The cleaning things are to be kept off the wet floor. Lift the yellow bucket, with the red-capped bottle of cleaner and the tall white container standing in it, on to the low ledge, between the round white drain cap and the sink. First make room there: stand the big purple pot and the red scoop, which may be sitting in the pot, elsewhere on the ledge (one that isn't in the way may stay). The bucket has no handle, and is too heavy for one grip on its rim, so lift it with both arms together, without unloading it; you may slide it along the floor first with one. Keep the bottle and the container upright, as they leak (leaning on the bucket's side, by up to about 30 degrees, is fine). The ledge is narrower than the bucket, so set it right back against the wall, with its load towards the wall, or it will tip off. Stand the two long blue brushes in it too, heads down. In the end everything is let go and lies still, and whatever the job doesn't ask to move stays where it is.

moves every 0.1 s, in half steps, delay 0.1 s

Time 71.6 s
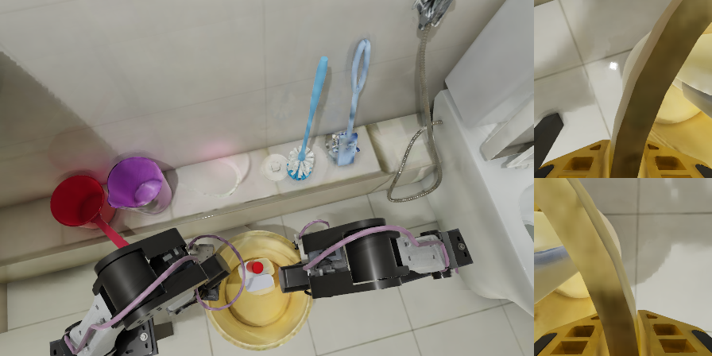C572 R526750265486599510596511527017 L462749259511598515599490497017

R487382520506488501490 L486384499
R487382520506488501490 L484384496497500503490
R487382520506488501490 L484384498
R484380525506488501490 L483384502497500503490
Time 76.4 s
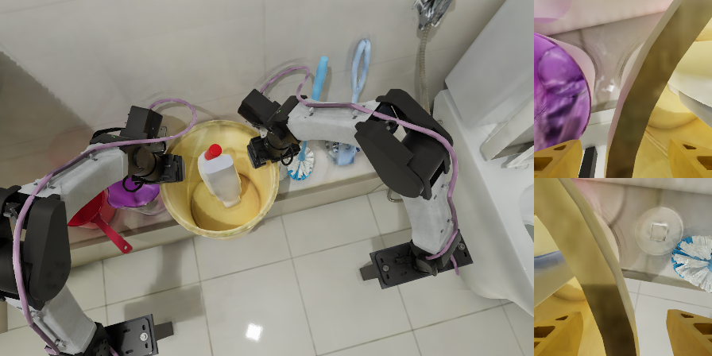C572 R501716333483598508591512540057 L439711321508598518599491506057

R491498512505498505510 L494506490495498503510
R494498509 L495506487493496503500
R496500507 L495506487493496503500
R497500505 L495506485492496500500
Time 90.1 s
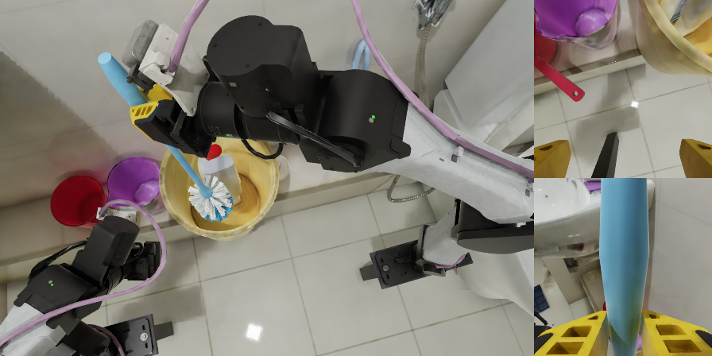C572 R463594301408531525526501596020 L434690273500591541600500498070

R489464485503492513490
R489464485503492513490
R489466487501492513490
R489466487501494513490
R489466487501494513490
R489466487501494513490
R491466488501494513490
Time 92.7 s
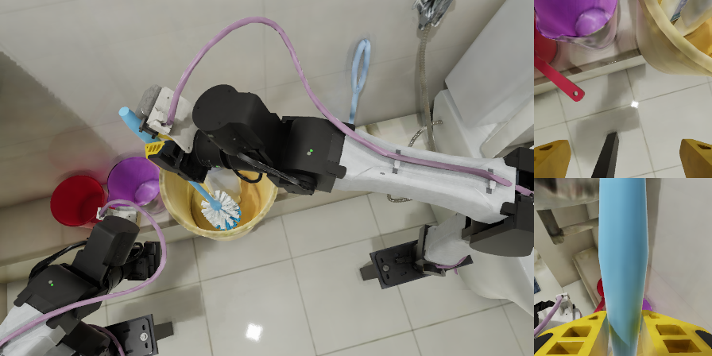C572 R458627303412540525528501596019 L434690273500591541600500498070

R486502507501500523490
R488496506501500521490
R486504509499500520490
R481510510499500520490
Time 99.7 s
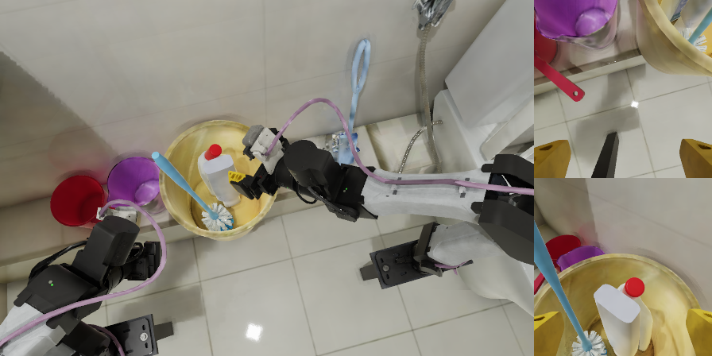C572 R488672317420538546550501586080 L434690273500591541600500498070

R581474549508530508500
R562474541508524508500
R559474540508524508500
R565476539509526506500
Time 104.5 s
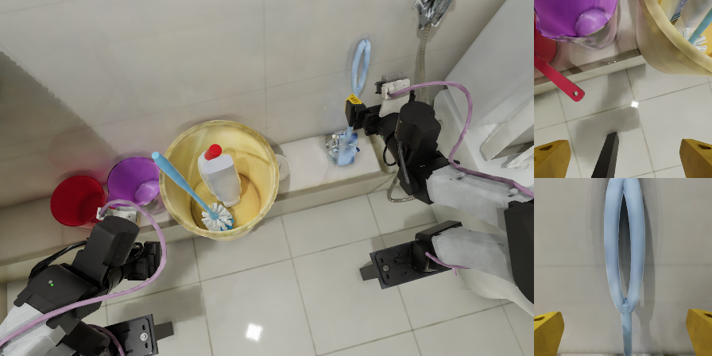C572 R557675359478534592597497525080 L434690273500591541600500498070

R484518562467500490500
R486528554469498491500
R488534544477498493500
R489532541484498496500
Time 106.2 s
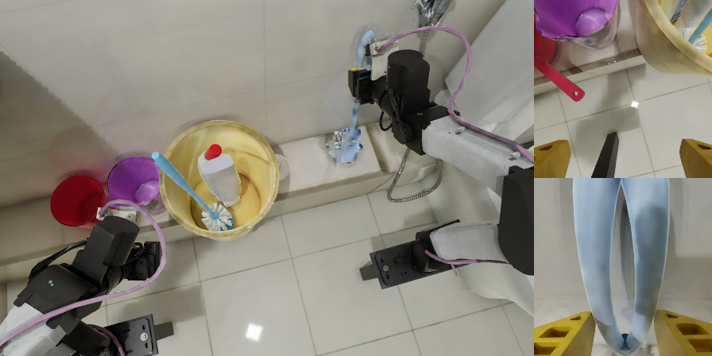C572 R554670369479549585597496526038 L434690273500591541600500498070

R489356448505484505490
R488358444503482505490
R487364440502482502490
R486368437500480502490
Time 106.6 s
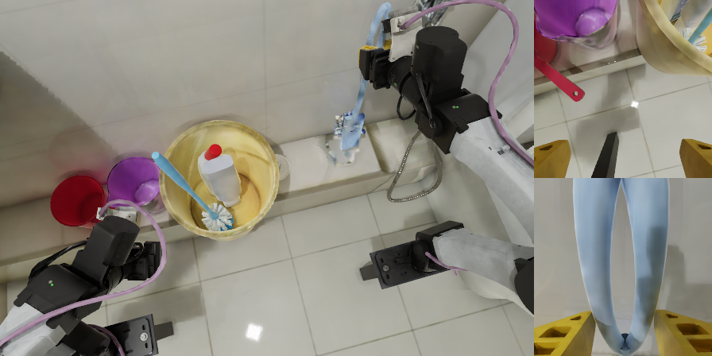C572 R553643364472542586595499532038 L434690273500591541600500498070

R484370435500480502490
R485368433502480502490
R478370425502478502490
R471372420503478505490
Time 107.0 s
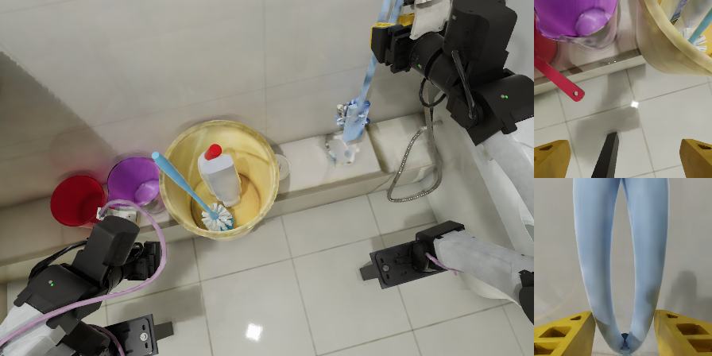C572 R551623358465539585593501538038 L434690273500591541600500498070

R455390410503476505490
R442408405503478505490
R436440410501482504490
R444462420501490504490
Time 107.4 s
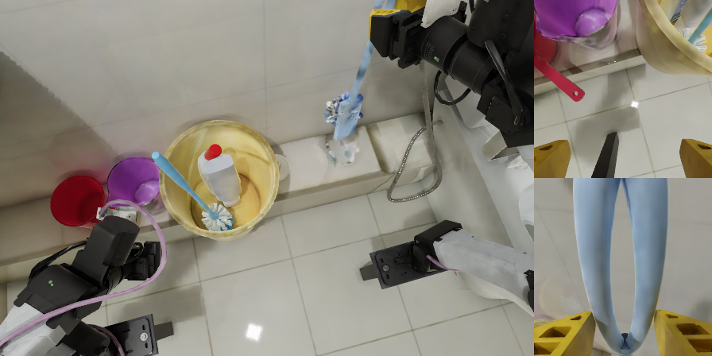C572 R539603343449535579584501554038 L434690273500591541600500498070

R462476440503498505490
R467480447505502507490
R464476449508504510490
R466474451508504510490
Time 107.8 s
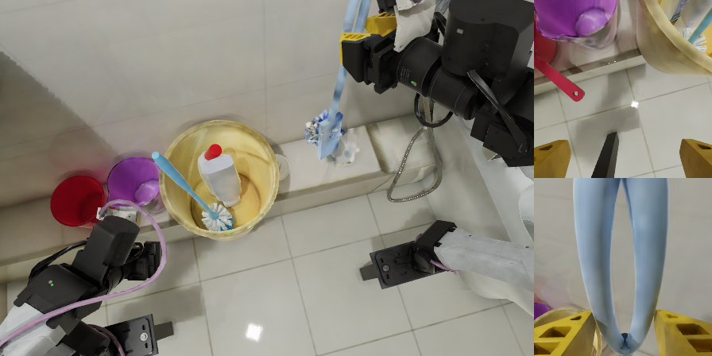C572 R528603333444536574580501560038 L434690273500591541600500498070

R464476453509504512490
R460478458509506512490
R461480462509506512490
R455484463509506512490
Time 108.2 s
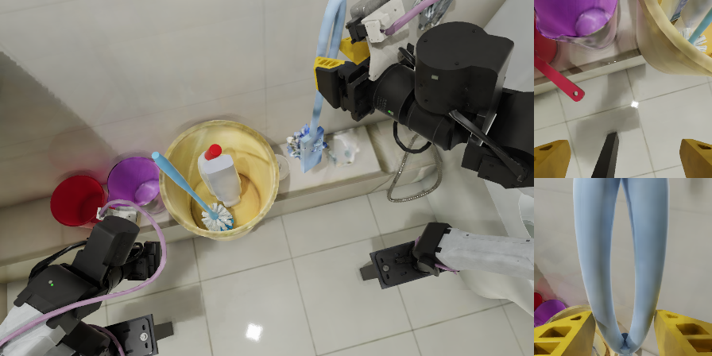C572 R519602323439533572576500564038 L434690273500591541600500498070

R448490466508506512490
R450492468508506512490
R448490468505506513490
R447488463507506514490
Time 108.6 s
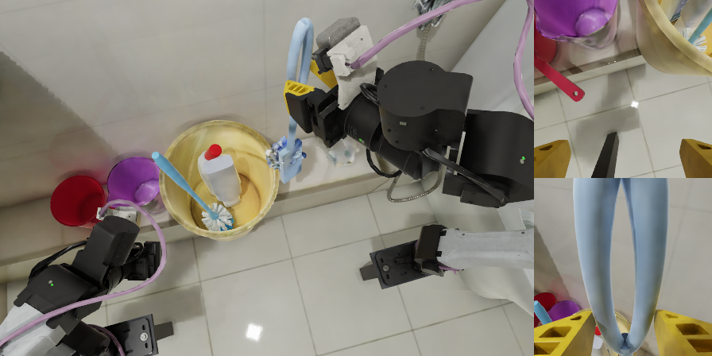C572 R510602316437531571574499567038 L434690273500591541600500498070

R450486466507504514490
R452482467507504516490
R459480472505506515490
R463478473505504515490
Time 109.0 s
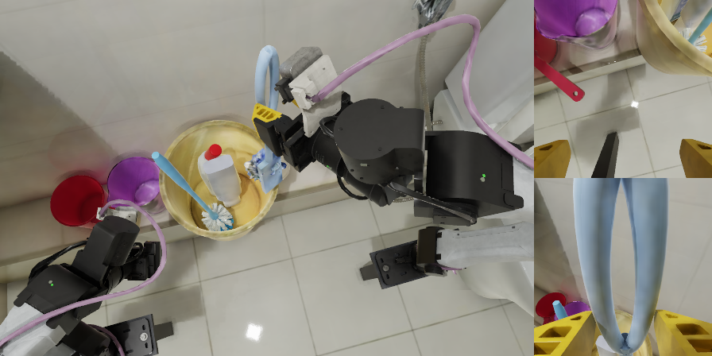C572 R499604308434529569572498570038 L434690273500591541600500498070

R468476476505504515490
R483470486504506517490
R488466489504506519490
R492466492502506517490
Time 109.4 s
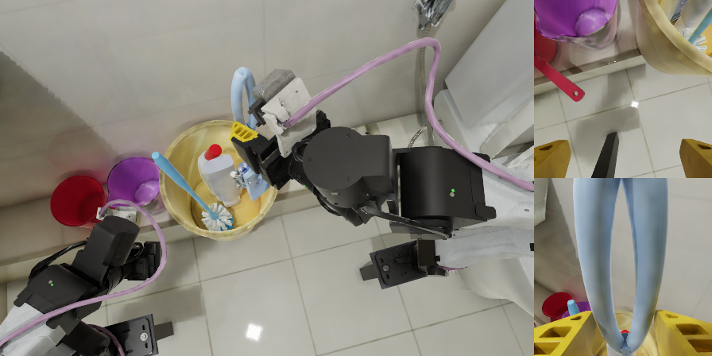C572 R494605304433528568571498571038 L434690273500591541600500498070

R490470491503506515490
R490472491501504513490
R490472491501504515490
R492468492501504515490
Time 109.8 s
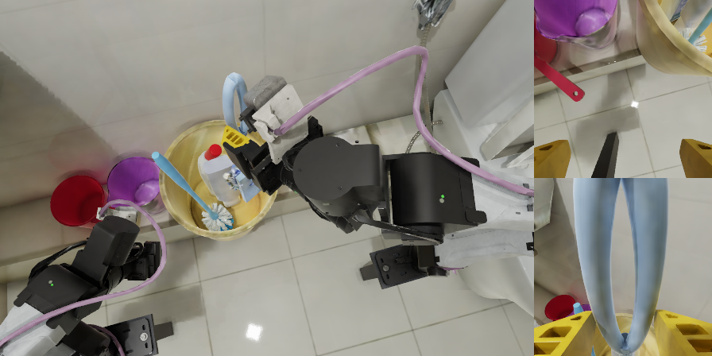C572 R492605303432527568570498571038 L434690273500591541600500498070

R492468490503504515490
R495468493501504515490
R500470498501504515490
R504470501501506515490
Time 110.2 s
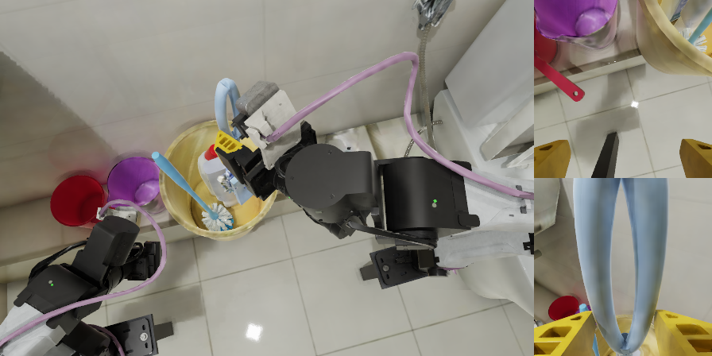C572 R489605301431526568570498572038 L434690273500591541600500498070

R506470501501506513490
R506472501501506513490
R506474501501504513490
R506474499501504513490
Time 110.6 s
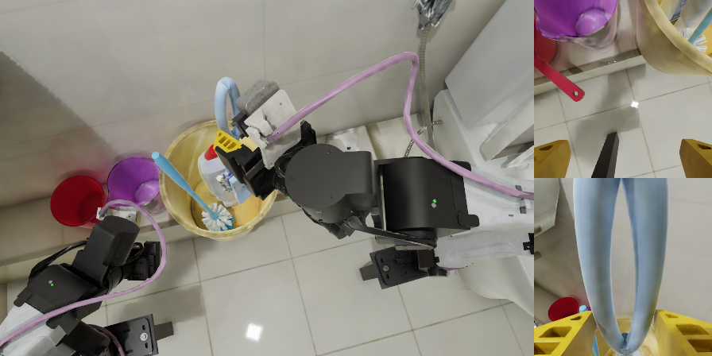C572 R490605301432526568570498571038 L434690273500591541600500498070

R506474499501504513490
R506476499500504510490
R506476499500504510490
R506476499500504510490
R506476499500504510490
R506476499500504510490
R506476499502504511490
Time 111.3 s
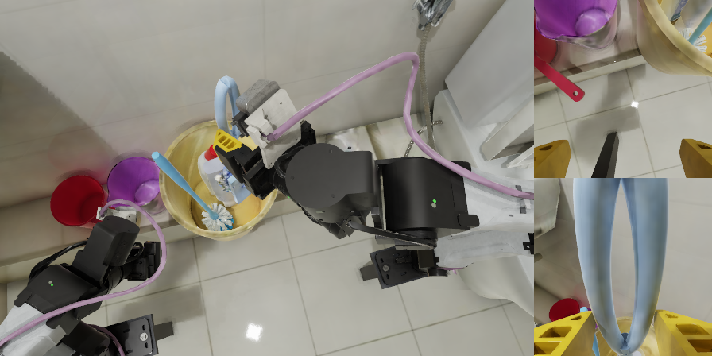C572 R489604301431525568570499571038 L434690273500591541600500498070

R506478501500504510490
R506484501500504508490
R506486501501502506490
R506486501501502506490
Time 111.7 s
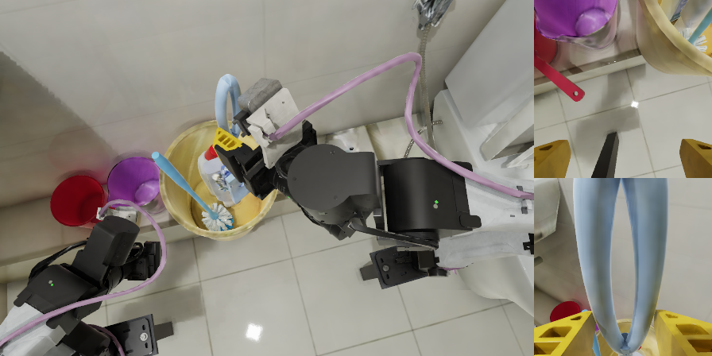C572 R490603301432524569571500570038 L434690273500591541600500498070

R504486501501502506490
R504486501501502506490
R504486501501502506490
R504486501501502506490
R504486501501502506490
R504488501
R504490499
R504492499
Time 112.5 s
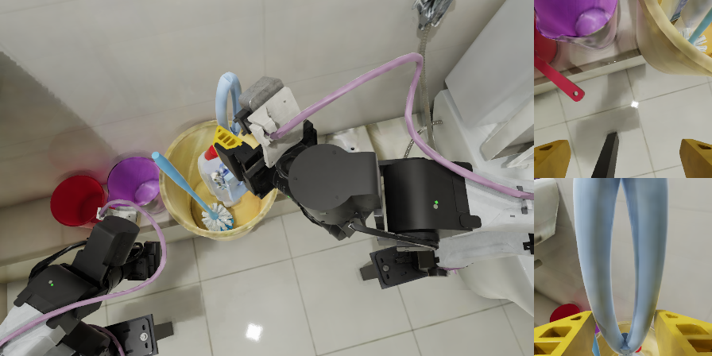C572 R490602301432523570572501570038 L434690273500591541600500498070

R504492499
R504494501
R504494501
R504494499
R504494499
R504494501
R504494501
R504496501
R504496501
R504496501
R504496501
R503516507498500500490
R501536513494500499490
R499560520493500496490
R499580520491498494490
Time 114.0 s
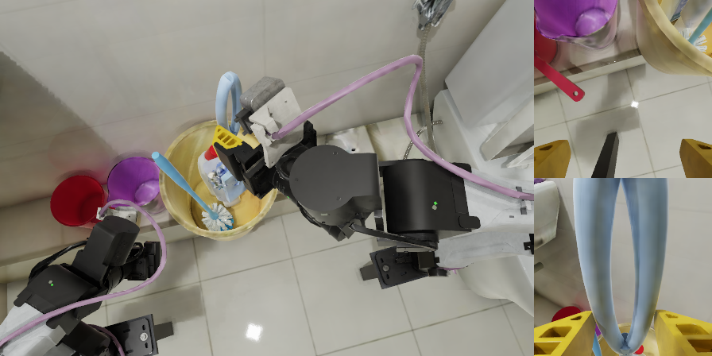C572 R490603302432522570572502569038 L434690273500591541600500498070

R506592520492496498490
R509594514493496503490
R508564508495494505490
R508554508496494509490
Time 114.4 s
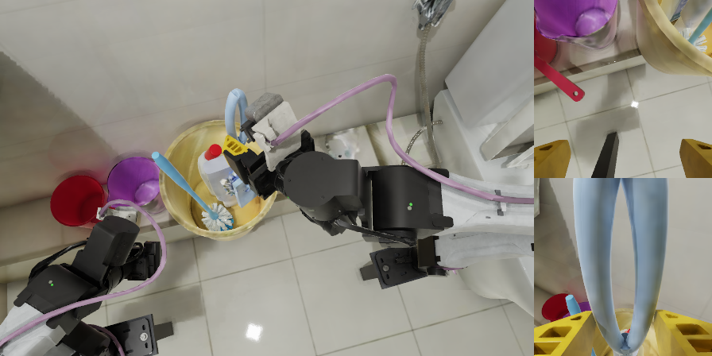C572 R492620305434528570573501569038 L434690273500591541600500498070

R508556508495496513490
R511552507496496509490
R508562508496496507490
R508568510496496509490
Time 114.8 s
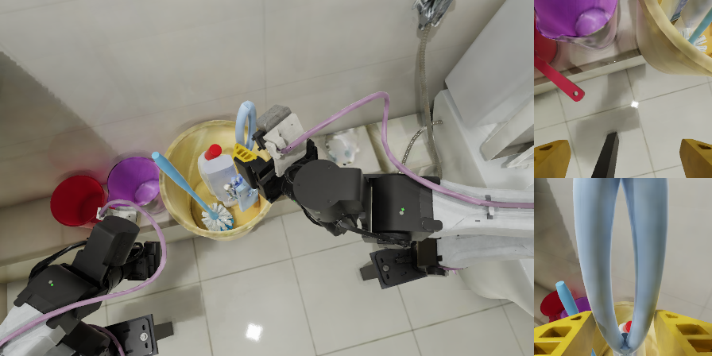C572 R493627306433526569572504569038 L434690273500591541600500498070

R510556509496496509490
R512562509496496509490
R510562510495494511490
R510552509495496511490
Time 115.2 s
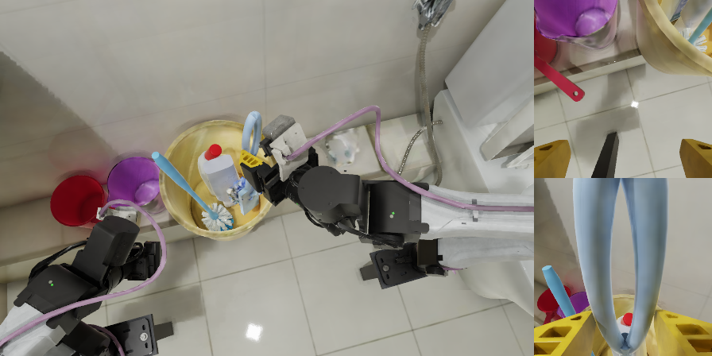C572 R495638308432526569572507569038 L434690273500591541600500498070

R514556511496494509490
R514556511495492513490
R521566517494492515490
R523572517493490513490
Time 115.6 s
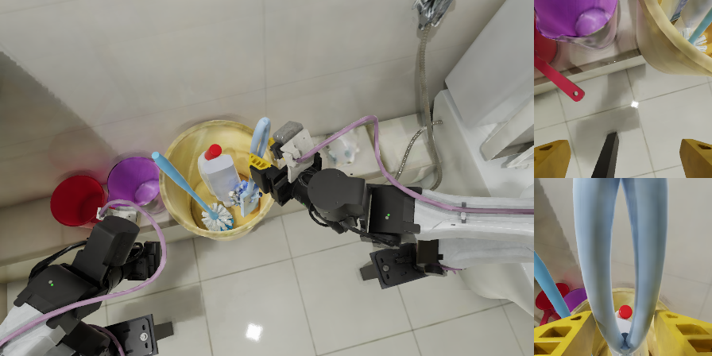C572 R498648310431525568572511569038 L434690273500591541600500498070

R521566515494488515490
R521558515494488519490
R522558513494488519490
R520560513494486519490
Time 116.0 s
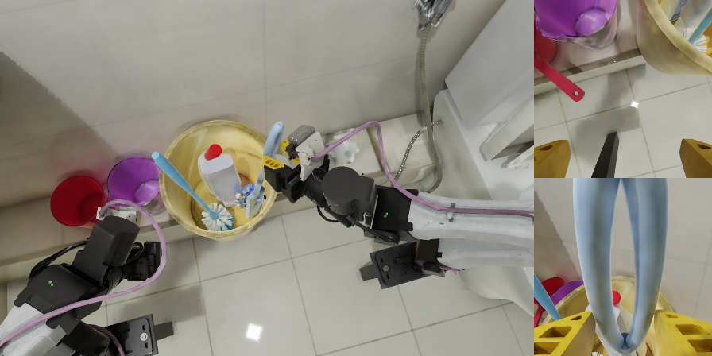C572 R504661315429524566570517569038 L434690273500591541600500498070

R515564514492486517490
R515566514493484515490
R507542506495486513490
R506530501495484511490
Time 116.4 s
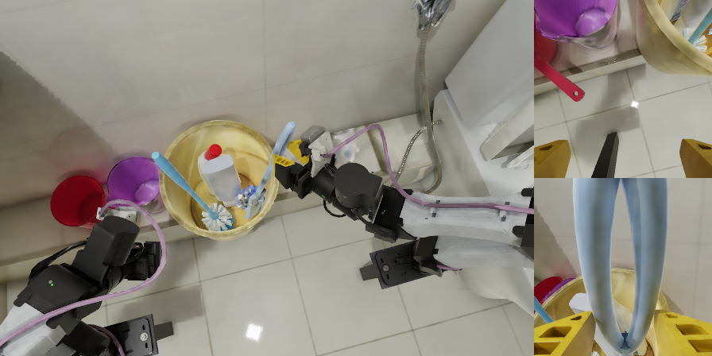C572 R508671319427523565568524569038 L434690273500591541600500498070

R504526499495486511490
R507532504494486509490
R509542504494488507490
R507530497495488505490
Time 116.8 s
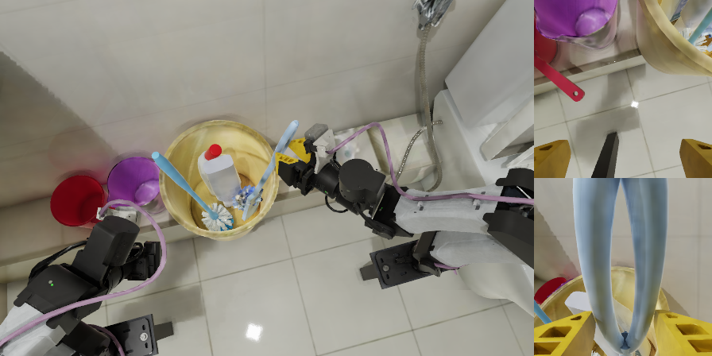C572 R508674321425521562566527570038 L434690273500591541600500498070

R505522495497488505490
R505516495497488505490
R508522500495490505490
R509528496494490501490
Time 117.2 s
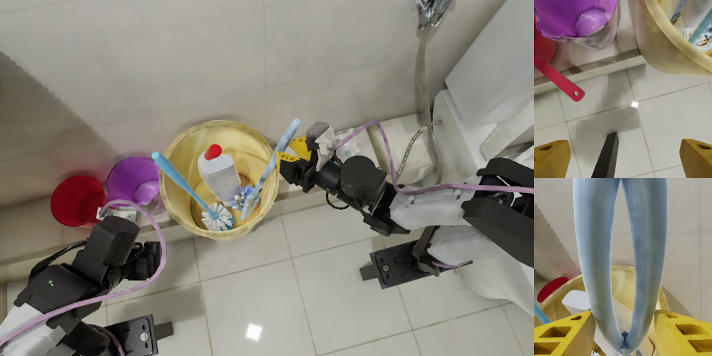C572 R509676323422519560563530572038 L434690273500591541600500498070

R508528494494490501490
R508528494494490501490
R510530494494490501490
R512530494494492501490
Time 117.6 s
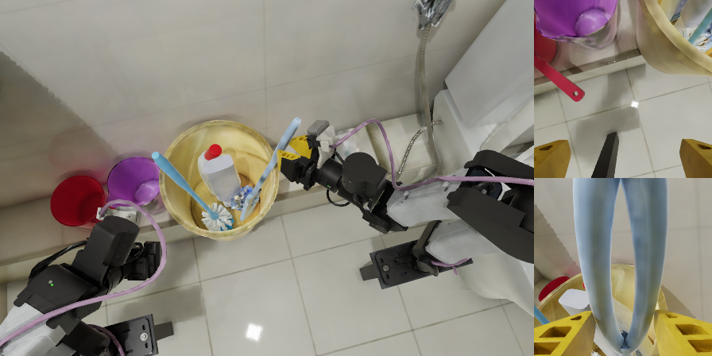C572 R509678325421519559562532572038 L434690273500591541600500498070

R509524490494492499490
R507518487496492499490
R507514487496494499490
R507516487496494499490
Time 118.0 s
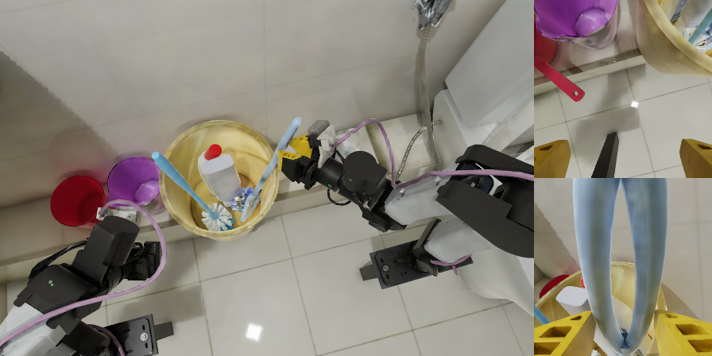C572 R509679325421519558561532573038 L434690273500591541600500498070

R509518488495494497490
R509520488495494497490
R509520488495494497490
R510520490495496497490
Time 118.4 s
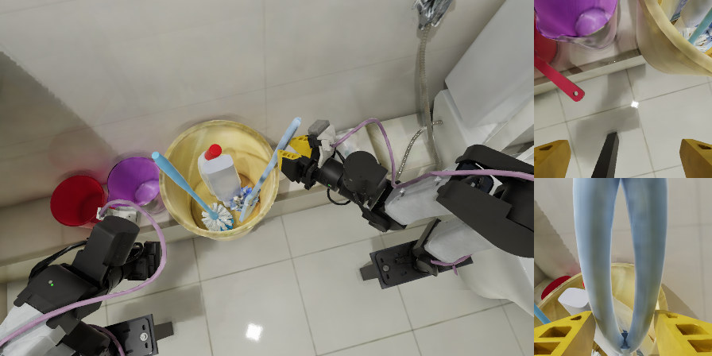C572 R509679325420518557560533573038 L434690273500591541600500498070

R510520490495496497490
R510520490495496497490
R510520490495496497490
R510520490495496497490
R510520490495496497490
R509518490495496497490
R504512493
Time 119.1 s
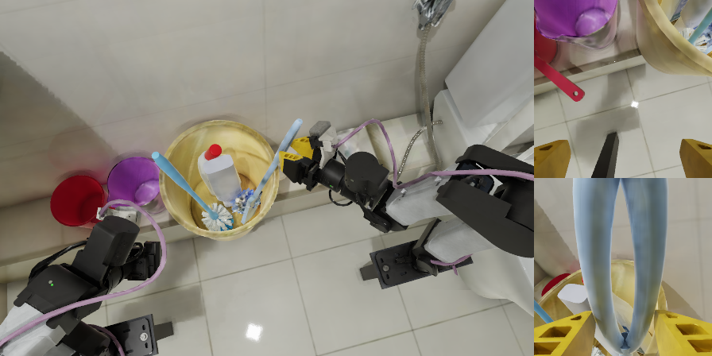C572 R510681324420520557560533573038 L434690273500591541600500498070

R499506496
R500506498
R500506498
R500506498
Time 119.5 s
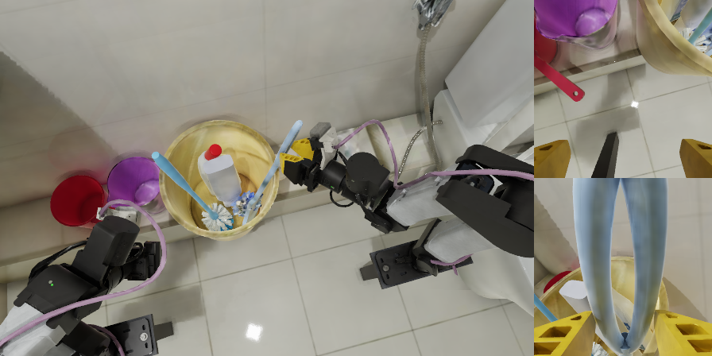C572 R510681323419520556559534573038 L434690273500591541600500498070

R500506498
R500506498
R500506498
R500506498
R500504498
R500504498
R500504498
R500504498500500498540
R500504498500500498540
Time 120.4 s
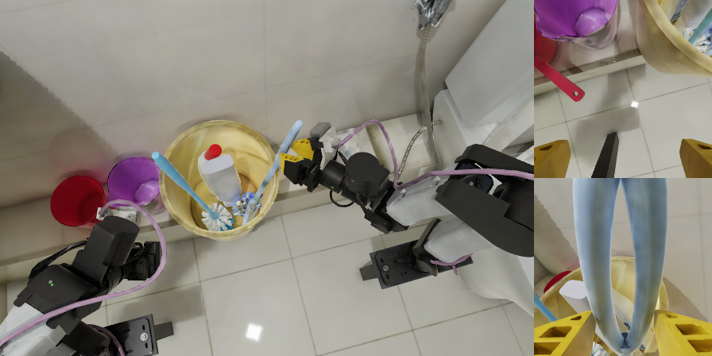C572 R510681323419520556559534573043 L434690273500591541600500498070

R502504498500500498540
R502510498499500496510
R502512498497500495506
R502514498
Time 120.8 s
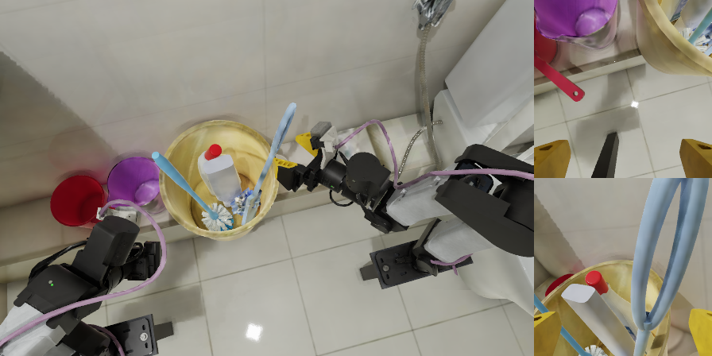C572 R510679324419518556559534574085 L434690273500591541600500498070

R503514497
R503514497
R502514498497500493500
R515500489497500493500
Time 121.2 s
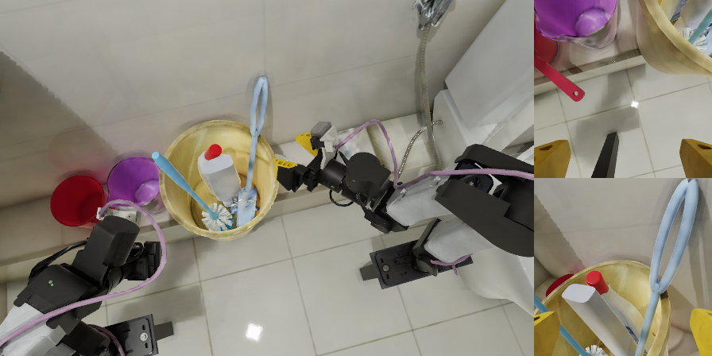C572 R510679324419518556559534573085 L434690273500591541600500498070

R529486480497500493500
R539470472497500493500
R544468471498500489500
R543466475496500474500
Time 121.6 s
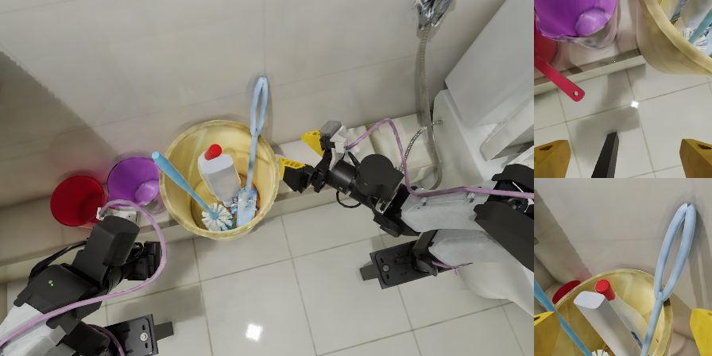C572 R513671321418512556557535575085 L434690273500591541600500498070

R542470477495500460500
R539452480496502444500
R538440484499502434500
R538464486495504431500
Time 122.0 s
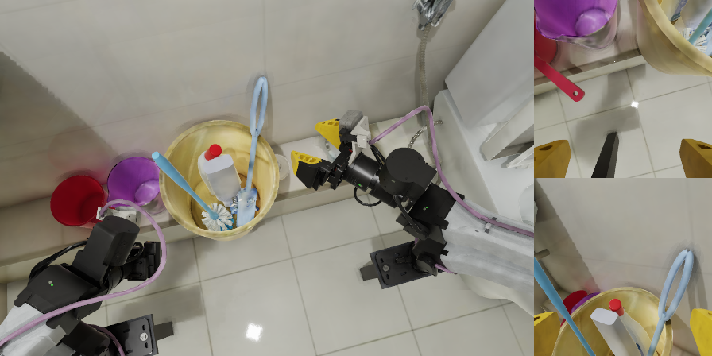C572 R518648318419512557558527577085 L434690273500591541600500498070

R540494485495504431500
R534538485491504442500
R527554488492502455500
R521548490493502468500
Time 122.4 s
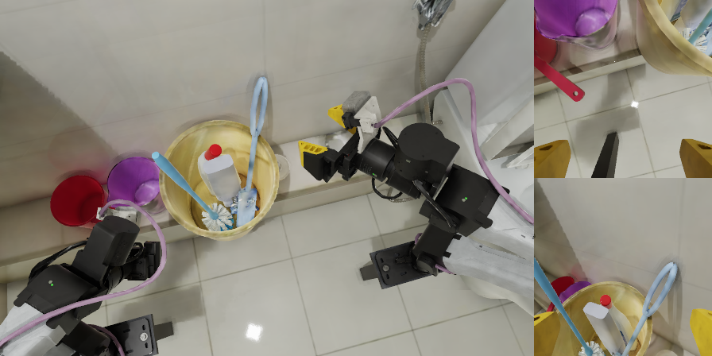C572 R521643317423527558563516576085 L434690273500591541600500498070

R516528493497502479500
R512514494499502485500
R509506496503500488500
R507502495502500490500
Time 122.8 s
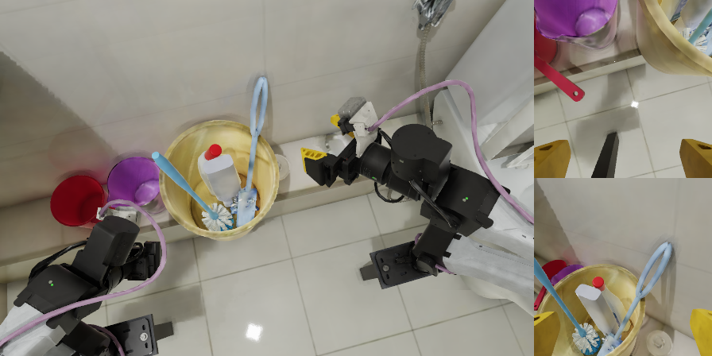C572 R523647317426534558565514575085 L434690273500591541600500498070

R507502495502500490500
R507502497502500490500
R507500497502500492500
R507500497502500492500
R507500497502500492500
R507500497502500492500
R507500497502500492500
R507498497504500493500
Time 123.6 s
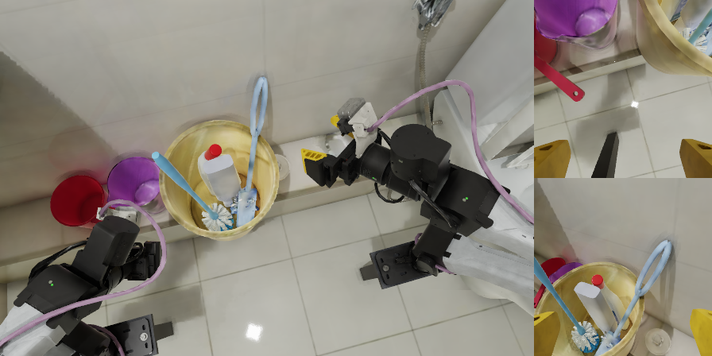C572 R523648316426536557565512575085 L434690273500591541600500498070

R505496497
R502496498
R502496498
R502494498
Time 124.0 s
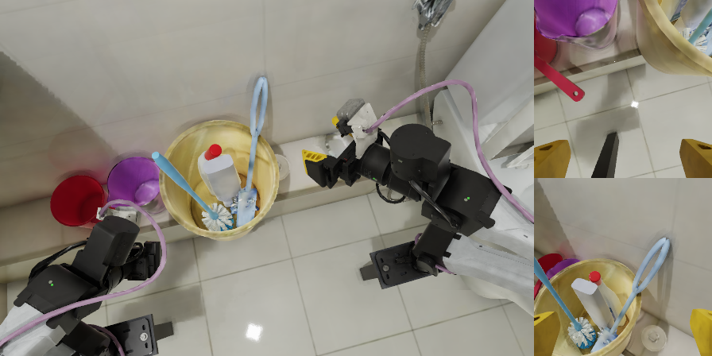C572 R523648316427537558565510575085 L434690273500591541600500498070

R502494498
R502494498
R502494498
R500494498
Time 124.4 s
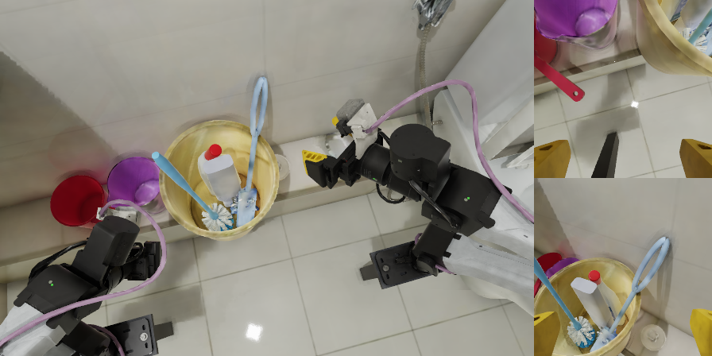C572 R523648316427537558565510575085 L434690273500591541600500498070

R500492498
R500492498
R502492498
R502494498
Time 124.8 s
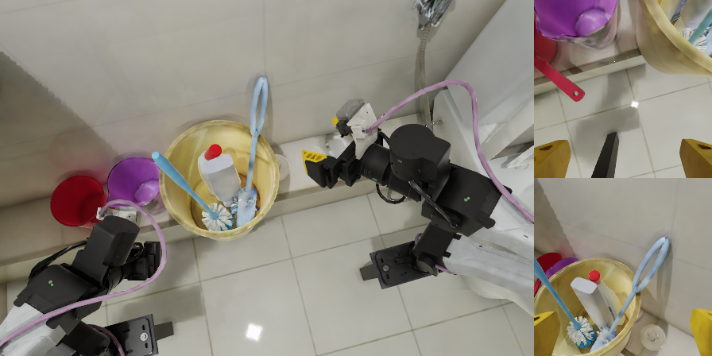C572 R523648316427537558565510575085 L434690273500591541600500498070

R500494498
R500492498
R500492498
R500492498
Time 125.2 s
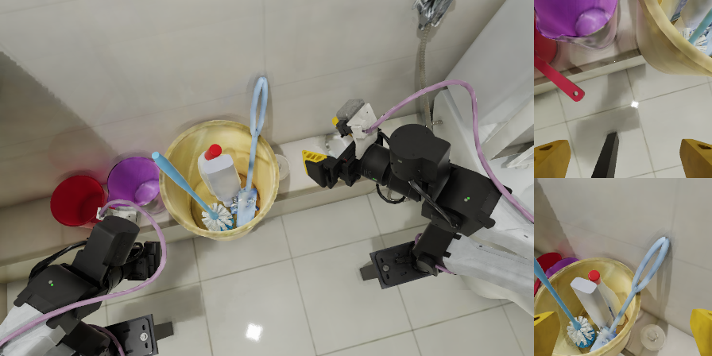C572 R523648316427537558565510575085 L434690273500591541600500498070

done
